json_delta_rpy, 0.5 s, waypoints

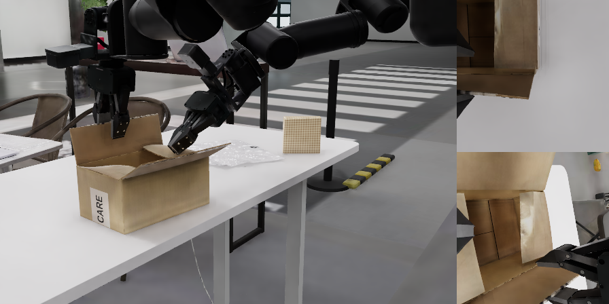R 422 208 124, 18 73 -66, 97 -25 0, 0. L 513 300 162, 12 -1 -99, 99 -7 12, 39. Camera -291 961 373, 59 -77 -25, -79 -61 0

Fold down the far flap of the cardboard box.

{"right": {"position": {"x": 0.0, "y": -1.4, "z": -2.0}, "rotation": {"roll": -0.4, "pitch": 0.2, "yaw": -0.1}}, "left": {"position": {"x": -46.6, "y": 10.3, "z": 2.7}, "rotation": {"roll": -0.2, "pitch": -2.0, "yaw": -0.4}, "grip": 0.08}}
